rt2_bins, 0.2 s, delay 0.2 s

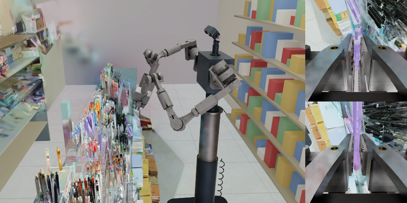R 451 20 241, 37 -8 -92, 90 -20 38, 8. L 469 83 232, 16 -64 -75, 91 -20 37, 8. Camera 556 1836 912, -10 -93 -34, -99 10 0

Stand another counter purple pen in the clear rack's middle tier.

0 128 128 128 128 128 128 178 127 128 127 128 128 127 249
